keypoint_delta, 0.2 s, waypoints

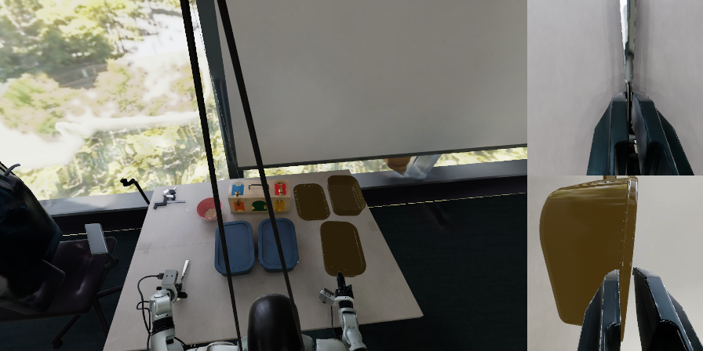R 285 941 346, 8 11 99, 0 -99 11, 8. L -372 987 328, 3 80 60, 100 -2 -2, 4. Camera 1007, -2 72 70, 100 2 0

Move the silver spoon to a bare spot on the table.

R530500486503494500503510499 L480487481479495510488494506
